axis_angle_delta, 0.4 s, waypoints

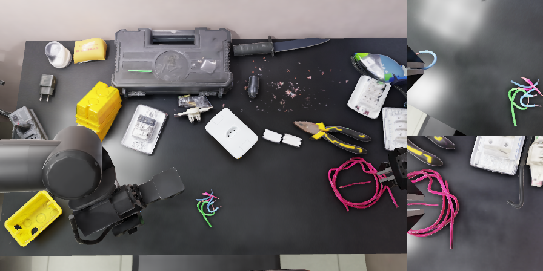R 280 -411 89, 0 -1 -100, -98 -18 0, 12. L 200 161 94, 1 -1 -100, -91 -42 0, 2. Camera 150 6 862, 28 0 -96, -1 -100 0

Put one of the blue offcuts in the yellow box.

right position: -1.0 11.0 0.1; rotation: 0.02 0.01 -1.00 9.8; gripper: 1.2
left position: -0.5 14.6 0.6; rotation: 0.03 0.00 -1.00 21.0; gripper: 0.0
